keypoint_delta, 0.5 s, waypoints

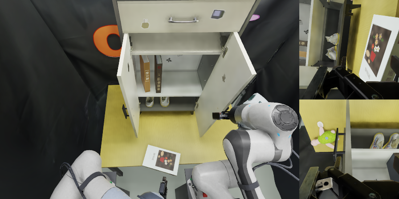R 336 707 347, -4 89 46, -100 -2 -4, 88. L 79 1232 126, 23 15 96, 16 97 -19, 76. Camera 1343, -2 85 53, 100 2 0

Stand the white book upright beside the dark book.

R500500500496499500505500500 L499580503490463520522467484
